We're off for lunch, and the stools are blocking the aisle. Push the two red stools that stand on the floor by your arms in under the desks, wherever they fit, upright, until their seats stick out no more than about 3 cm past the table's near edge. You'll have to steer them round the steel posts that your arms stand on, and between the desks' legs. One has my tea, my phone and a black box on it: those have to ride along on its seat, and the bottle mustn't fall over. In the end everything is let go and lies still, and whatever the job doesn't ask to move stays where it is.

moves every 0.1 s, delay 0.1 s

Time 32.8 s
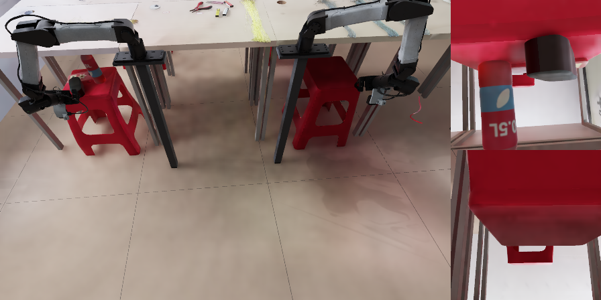C551 R670692505495567574400500494098 L301692498490553585400495492098

L502503501
R502501501 L501503500
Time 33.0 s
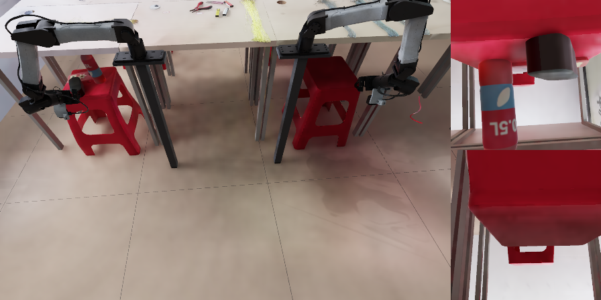C551 R670692505495567574400499494098 L301692498490552585400495492098

L501503500
L501503500
L501503500
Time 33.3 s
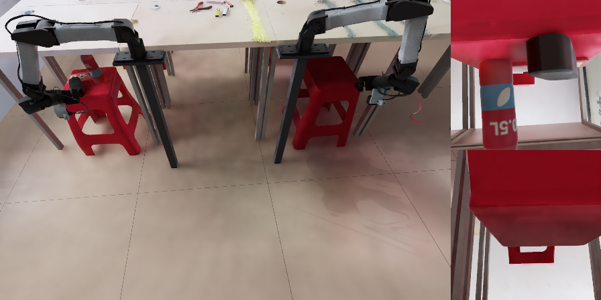C551 R670692504496567574400499495098 L301692498490552585400496492098

L501503500
L501503500
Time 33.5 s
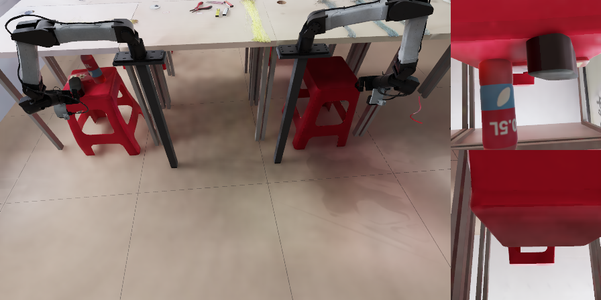C551 R670692504496567574400500495098 L301692498490552585400496491098

L501503500
L501502500
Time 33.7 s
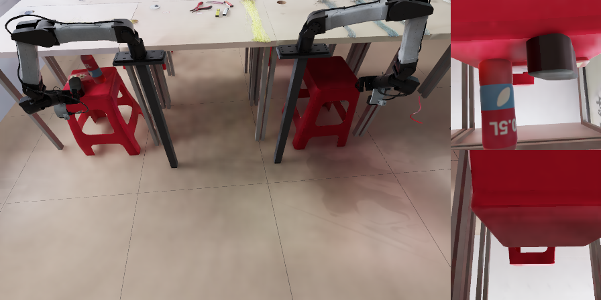C551 R670692504496567574400500495098 L301692498490552585400496491098

L501502500
L501503500
L501502500
L501502500
L501502500
L501502500
L501502500
L501502500
L501502500
L501502500
L501502500
L501502500
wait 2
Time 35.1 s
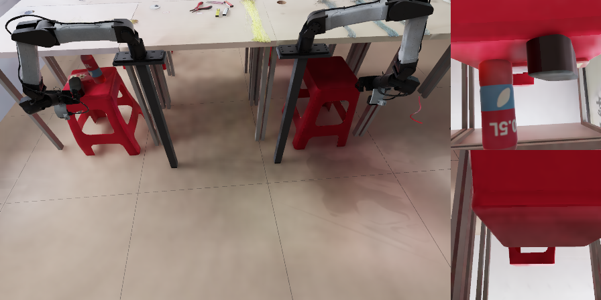C551 R670692504496567574400500495098 L302692498491552585400496491098

hold
